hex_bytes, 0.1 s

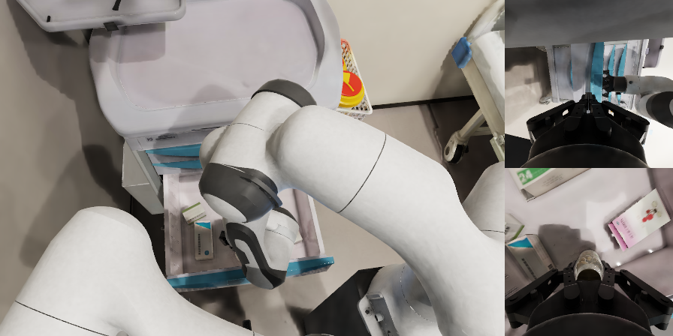R -27 1101 304, 0 100 0, 95 0 -30, 49. L -13 1070 84, -13 19 97, -2 -98 19, 1. Camera 769, 0 88 47, 100 0 0

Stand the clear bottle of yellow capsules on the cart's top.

8038017288027FF81BE5D800800800800800800FFF
